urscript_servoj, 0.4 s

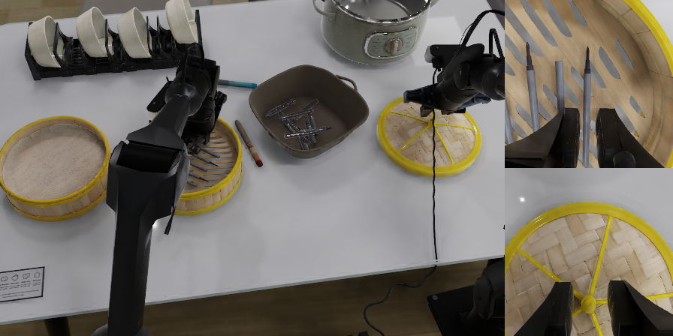R joints -11 106 -70 0 27 5, 431 -354 74, 44 -6 -90, -15 -99 -1, 24. L joints -24 135 -112 8 68 -77, 452 126 49, 14 5 -99, 73 -68 7, 11. Camera -298 165 966, 59 -12 -80, -18 -98 1
servoj([-0.1895, 1.8580, -1.2227, 0.0004, 0.4696, 0.0830]) # right
rq_move(188) # right
servoj([-0.4251, 2.3523, -1.9610, 0.1402, 1.1928, -1.3410]) # left
rq_move(223) # left

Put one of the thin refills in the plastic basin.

rq_move(187) # right
servoj([-0.4312, 2.3727, -1.9723, 0.1447, 1.1931, -1.3485]) # left
rq_move(224) # left
